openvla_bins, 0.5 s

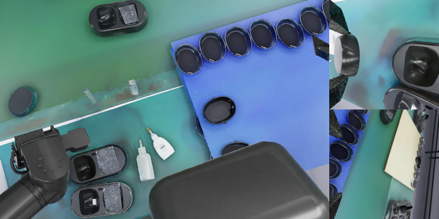R 390 -219 986, -52 -53 67, 77 -63 11, 95. L -351 186 1065, -29 45 85, 43 85 -30, 74. Camera 1168, 0 -15 -99

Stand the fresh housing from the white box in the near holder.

128 128 128 128 128 128 255 157 142 121 144 199 121 88
